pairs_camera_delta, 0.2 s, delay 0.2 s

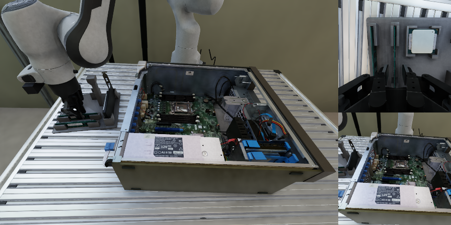R -328 0 545, -5 69 73, -16 -72 67, 26. Camera 453, 5 -69 -72

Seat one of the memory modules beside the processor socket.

position x=-2 y=+2 z=-1 rotation rx=-0.1 ry=-0.2 rz=-0.2 grip=+1
